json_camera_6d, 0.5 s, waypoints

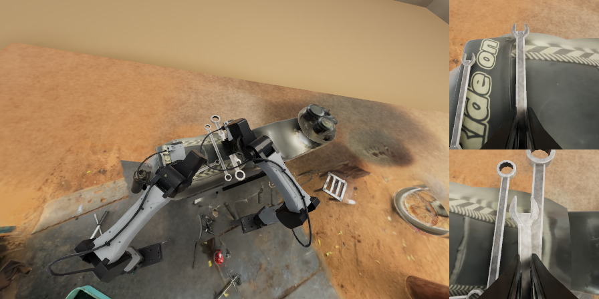R 12 -30 677, -37 -12 92, 88 -35 31, 13. L -197 49 643, -33 -27 90, 93 -27 26, 10. Camera 643, 13 -46 -88
{"right": {"position": [0.012, -0.030, 0.677], "rotation": [-0.284, -0.929, -0.238, 0.884, -0.350, 0.310], "gripper": 0.013}, "left": {"position": [-0.197, 0.049, 0.643], "rotation": [-0.170, -0.925, -0.339, 0.927, -0.267, 0.264], "gripper": 0.010}}

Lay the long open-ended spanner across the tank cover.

{"right": {"position": [0.012, -0.029, 0.678], "rotation": [-0.278, -0.931, -0.237, 0.888, -0.343, 0.306], "gripper": 0.000}, "left": {"position": [-0.202, 0.056, 0.663], "rotation": [-0.162, -0.922, -0.350, 0.919, -0.271, 0.287], "gripper": 0.000}}
